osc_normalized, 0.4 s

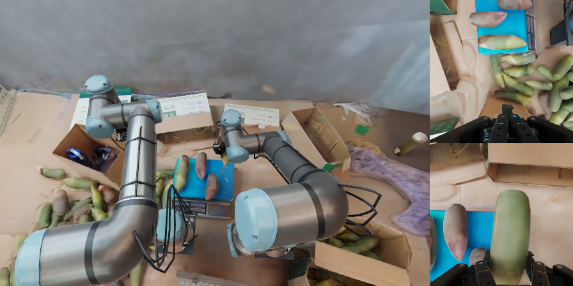R 356 -4 287, 0 0 -100, -2 -100 0, 50. L 340 417 452, 0 0 -100, -99 11 0, 1. Camera -160 30 1272, 51 3 -86, 4 -100 -1

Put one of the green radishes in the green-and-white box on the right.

[0.185, -0.151, 0.022, 0.000, 0.004, -0.346, 0.79, 0.000, 0.000, 0.000, 0.000, 0.000, 0.000, 1.00]
